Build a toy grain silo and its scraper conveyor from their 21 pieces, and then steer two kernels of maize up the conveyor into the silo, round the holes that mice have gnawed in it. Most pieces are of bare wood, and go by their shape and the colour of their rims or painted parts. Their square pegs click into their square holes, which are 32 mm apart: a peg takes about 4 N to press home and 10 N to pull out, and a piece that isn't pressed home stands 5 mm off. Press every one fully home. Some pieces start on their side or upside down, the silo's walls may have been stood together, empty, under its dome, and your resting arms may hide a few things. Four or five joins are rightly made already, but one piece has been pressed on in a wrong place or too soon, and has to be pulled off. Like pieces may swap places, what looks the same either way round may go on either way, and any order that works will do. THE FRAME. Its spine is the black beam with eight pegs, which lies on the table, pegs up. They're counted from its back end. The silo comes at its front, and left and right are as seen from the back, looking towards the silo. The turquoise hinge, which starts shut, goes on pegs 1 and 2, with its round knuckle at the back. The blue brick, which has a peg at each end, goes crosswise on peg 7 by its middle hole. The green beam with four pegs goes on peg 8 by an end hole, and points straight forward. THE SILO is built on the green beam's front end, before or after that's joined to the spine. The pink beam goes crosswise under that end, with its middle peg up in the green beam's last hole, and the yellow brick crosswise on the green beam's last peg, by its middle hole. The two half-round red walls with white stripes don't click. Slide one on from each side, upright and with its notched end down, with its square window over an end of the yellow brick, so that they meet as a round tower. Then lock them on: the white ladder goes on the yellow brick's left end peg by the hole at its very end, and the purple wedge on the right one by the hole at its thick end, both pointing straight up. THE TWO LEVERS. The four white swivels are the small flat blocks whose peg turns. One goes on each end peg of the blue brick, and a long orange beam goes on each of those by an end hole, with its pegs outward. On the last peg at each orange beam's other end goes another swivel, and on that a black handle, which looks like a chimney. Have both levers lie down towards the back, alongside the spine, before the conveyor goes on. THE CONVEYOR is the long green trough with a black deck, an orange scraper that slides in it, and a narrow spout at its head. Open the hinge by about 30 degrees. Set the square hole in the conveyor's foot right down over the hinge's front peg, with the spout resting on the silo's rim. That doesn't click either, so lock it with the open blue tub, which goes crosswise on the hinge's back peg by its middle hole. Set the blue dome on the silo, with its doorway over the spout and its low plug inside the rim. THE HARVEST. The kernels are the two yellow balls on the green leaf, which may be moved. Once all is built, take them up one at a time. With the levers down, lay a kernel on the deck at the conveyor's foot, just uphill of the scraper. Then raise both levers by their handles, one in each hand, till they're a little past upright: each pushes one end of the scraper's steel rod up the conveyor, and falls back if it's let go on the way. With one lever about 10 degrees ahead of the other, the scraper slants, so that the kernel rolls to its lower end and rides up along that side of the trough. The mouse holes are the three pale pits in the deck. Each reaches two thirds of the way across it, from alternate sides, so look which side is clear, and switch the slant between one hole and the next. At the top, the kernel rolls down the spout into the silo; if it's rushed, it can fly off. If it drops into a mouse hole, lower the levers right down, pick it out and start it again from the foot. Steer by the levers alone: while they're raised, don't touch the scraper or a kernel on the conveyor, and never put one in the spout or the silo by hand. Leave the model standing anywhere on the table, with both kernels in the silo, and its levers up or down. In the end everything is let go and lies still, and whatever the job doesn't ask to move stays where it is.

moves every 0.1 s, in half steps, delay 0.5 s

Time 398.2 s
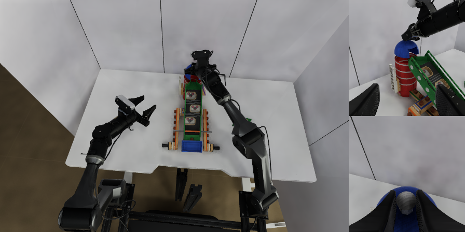C560 R528682426482548586598498521020 L479673366565517574575500434059

R504500502
hold
R502504502
R500508500
R500512500
R500516500
R502516500
R502518502
R504518502
R502518502
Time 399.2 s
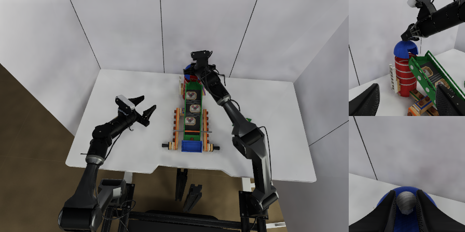C560 R527683426482549585598499522020 L479673366565517574575500434059

R504520502
R504518502
R504512500
R504508500
